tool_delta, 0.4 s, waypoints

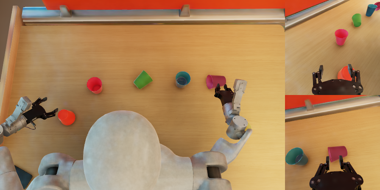R 378 1097 376, 2 53 85, 99 7 -8, 27. L -427 1102 288, 58 53 62, 73 0 -68, 71. Camera 1257, 0 96 29, 100 0 0

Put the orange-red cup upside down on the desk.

R465484534468505529499 L451545516471504517500
